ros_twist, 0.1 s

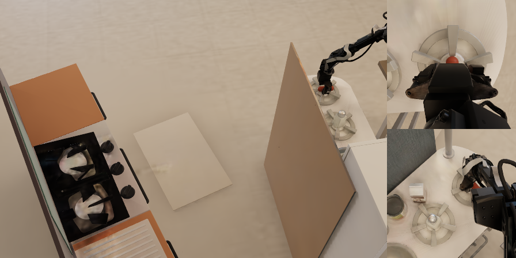R 281 -226 35, 0 0 -100, -11 -99 0, 48. Camera 1033 898 1466, -12 -58 -81, -98 20 0

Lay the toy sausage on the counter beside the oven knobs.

twist: {linear: {x: 0.000, y: 0.000, z: 0.000}, angular: {x: 0.00, y: 0.00, z: 0.00}}
gripper: {position: 0.043}
